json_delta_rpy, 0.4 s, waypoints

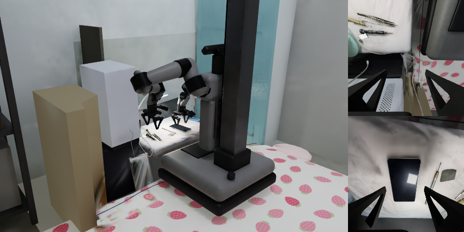R 425 -138 116, 1 1 -100, -15 99 0, 89. L 305 192 221, 0 1 -100, -100 -3 0, 89. Camera -1073 1162 894, 72 -60 -34, -64 -77 0

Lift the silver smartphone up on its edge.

{"right": {"position": {"x": -0.6, "y": -2.9, "z": -2.9}, "rotation": {"roll": -0.2, "pitch": 0.2, "yaw": -0.2}}}
